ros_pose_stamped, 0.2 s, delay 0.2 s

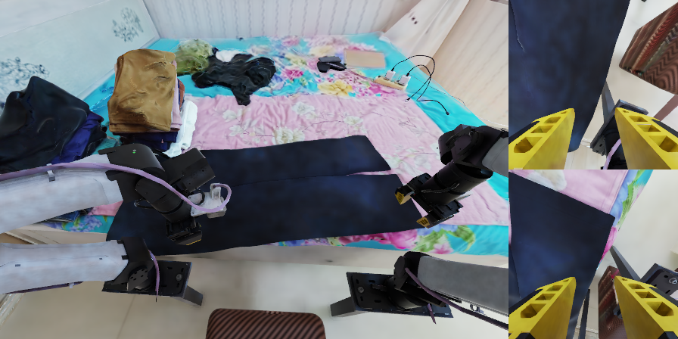R 179 -377 96, 7 -3 -100, -91 -41 -5, 51. L 109 195 99, 8 -5 -100, -91 -40 -5, 52. Camera -92 6 563, 65 7 -76, 7 -100 -4
right_pose: {position: {x: 0.1787, y: -0.3770, z: 0.0963}, orientation: {x: -0.839, y: 0.542, z: -0.037, w: 0.005}}
right_gripper: {position: 0.0511}
left_pose: {position: {x: 0.1087, y: 0.1954, z: 0.0993}, orientation: {x: -0.836, y: 0.547, z: -0.045, w: 0.001}}
left_gripper: {position: 0.0522}

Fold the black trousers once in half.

right_pose: {position: {x: 0.1708, y: -0.3806, z: 0.0720}, orientation: {x: -0.789, y: 0.614, z: -0.013, w: 0.001}}
right_gripper: {position: 0.0506}
left_pose: {position: {x: 0.0964, y: 0.1859, z: 0.0742}, orientation: {x: -0.794, y: 0.607, z: -0.017, w: 0.004}}
left_gripper: {position: 0.0509}
